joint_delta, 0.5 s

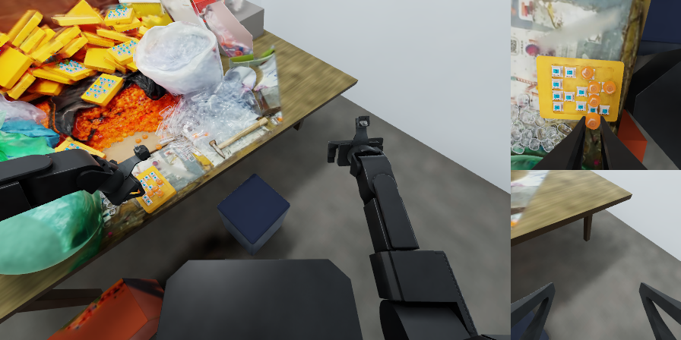R joints -6 9 1 -85 -1 0 35, 608 -271 71, 83 -9 -55, -1 -99 14, 99. L joints 34 -64 -71 97 60 -5 -49, 448 331 65, 16 -16 -98, -66 -75 1, 16. Torso joints 200. Base. Camera 221 27 584, 49 -2 -87, -1 -100 2

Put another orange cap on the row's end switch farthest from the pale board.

L493499495501493500514495 B500500500
